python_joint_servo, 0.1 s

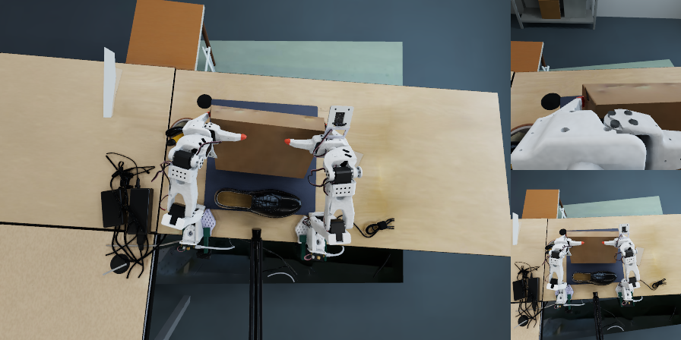R joints -13 -13 -21 67 83, 270 -138 204, 82 8 -57, 6 -100 -6, 114. L joints 10 -6 -28 67 -79, 278 126 206, 81 -17 -55, -14 -99 10, 113. Camera 89 19 681, 13 -1 -99, 7 -100 2
right.servo_j([-0.226, -0.224, -0.372, 1.172, 1.457])
right.gripper.move(0.114)
left.servo_j([0.176, -0.110, -0.485, 1.169, -1.379])
left.gripper.move(0.113)

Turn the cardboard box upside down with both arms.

right.servo_j([-0.239, 0.037, -0.764, 1.444, 1.440])
right.gripper.move(0.115)
left.servo_j([0.207, 0.160, -0.912, 1.452, -1.344])
left.gripper.move(0.115)
